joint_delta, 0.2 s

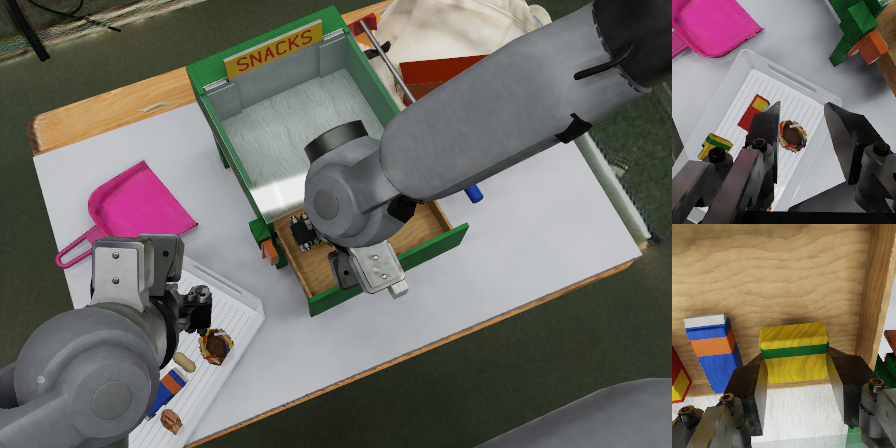R joints 64 73 -113 115 -7 0 -38, 437 -61 133, 31 3 -95, -10 99 0, 39. L joints -56 -34 92 -137 -136 23 -52, 389 114 221, 45 -21 -87, -41 -91 0, 30. Camera 107 48 979, 36 -14 -92, -37 -93 0

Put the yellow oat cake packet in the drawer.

R470496506479486502496484 L500500500500500500500501
